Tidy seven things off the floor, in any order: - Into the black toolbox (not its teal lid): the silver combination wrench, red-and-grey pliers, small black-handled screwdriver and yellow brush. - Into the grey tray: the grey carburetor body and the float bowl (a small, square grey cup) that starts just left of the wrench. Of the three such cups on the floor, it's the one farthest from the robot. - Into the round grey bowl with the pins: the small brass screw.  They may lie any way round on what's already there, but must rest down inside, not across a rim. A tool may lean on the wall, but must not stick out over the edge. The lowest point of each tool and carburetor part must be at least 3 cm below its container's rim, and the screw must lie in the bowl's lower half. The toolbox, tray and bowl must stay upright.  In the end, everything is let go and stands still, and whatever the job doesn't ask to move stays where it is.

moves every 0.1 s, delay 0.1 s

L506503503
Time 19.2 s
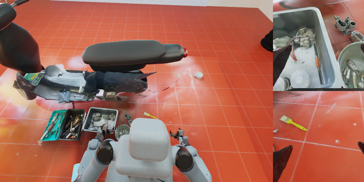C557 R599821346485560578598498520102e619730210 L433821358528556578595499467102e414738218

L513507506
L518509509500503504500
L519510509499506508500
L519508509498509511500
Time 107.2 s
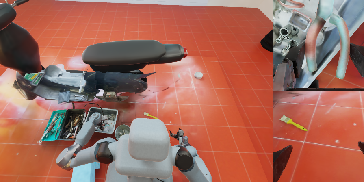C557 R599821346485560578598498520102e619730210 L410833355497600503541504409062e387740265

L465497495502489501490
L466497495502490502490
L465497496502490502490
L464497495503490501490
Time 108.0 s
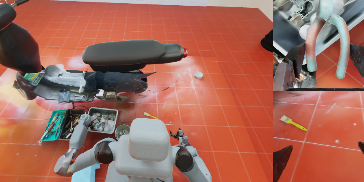C557 R599821346485560578598498520102e619730210 L385830353492599508563511423062e389739256

L466497495502490502490
L464496495503490502490
L466497495502491501490
L466497495502491501490
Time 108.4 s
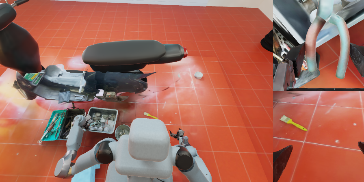C557 R599821346485560578598498520102e619730210 L371829352490599510572515432062e390740253

L464496495503491501490e506507497
L467496496503492501490e506508498
L467496496503491501490
L464495496503490501490
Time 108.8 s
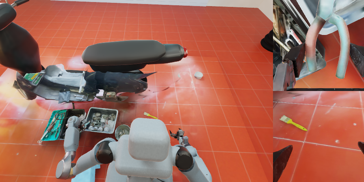C557 R599821346485560578598498520102e619730210 L358827350488598512579517442062e392742252

L466496496503491501490
L466497496503492501490
L464496496503491501490
L467496496503492501490
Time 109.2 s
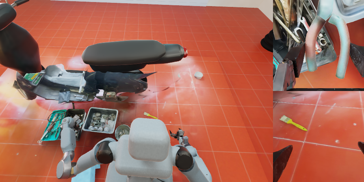C557 R599821346485560578598498520102e619730210 L345826349485598514585520452062e392743254

L466496497503492501490
L463497496503492501490
L466498496503492501490
L467502496503492500490
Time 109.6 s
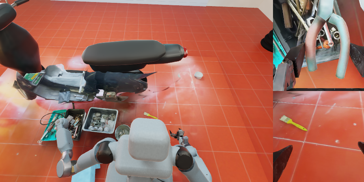C557 R599821346485560578598498520102e619730210 L331825348483597516590522462062e391743256

L465505496503492500490
L467504495502493501490e501508516
L470511496502493501490e503510518
L471518498504492500490
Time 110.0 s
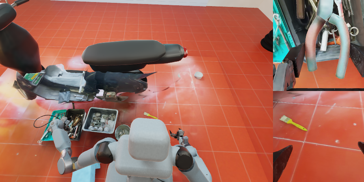C557 R599821346485560578598498520102e619730210 L318826347480596518593524472062e391745262

L475518496503493500490
L480524495502493499490
L481529497502493500490
L484527497502494500490
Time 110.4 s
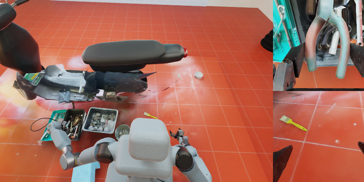C557 R599821346485560578598498520102e619730210 L308834346478596520595525482062e392748269

L491530498502494500490
L494532498502494500490
L497531498502495499490
L498519498501497499490
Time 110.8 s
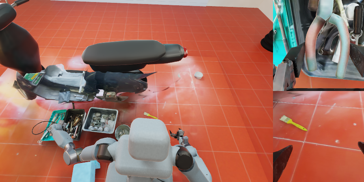C557 R599821346485560578598498520102e619730210 L304846345476595521596526490062e394751276

L498514499
L498514500501499500490
L499515499500498500490
L500513499
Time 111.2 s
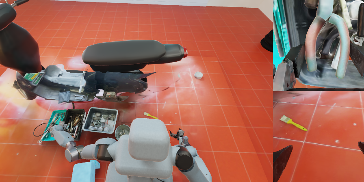C557 R599821346485560578598498520102e619730210 L303852345477595521596526493062e395752280

L501511501501499500490
L500509500
L500509499
L500508500500499500490
